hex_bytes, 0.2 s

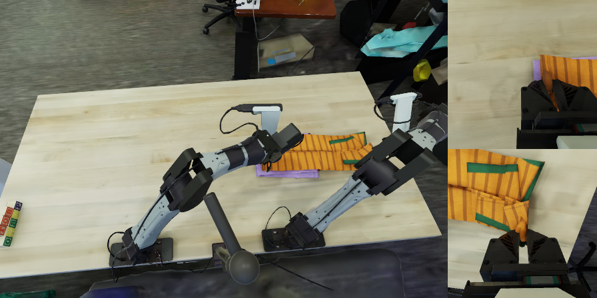R 546 783 404, -9 97 21, 97 4 24, 12. L 132 787 471, -2 75 66, 100 2 0, 12. Camera 851, -1 87 48, 100 1 0

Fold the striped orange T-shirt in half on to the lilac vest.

7F28038657E180A7F6FFF7B38098497F38017F8FFF
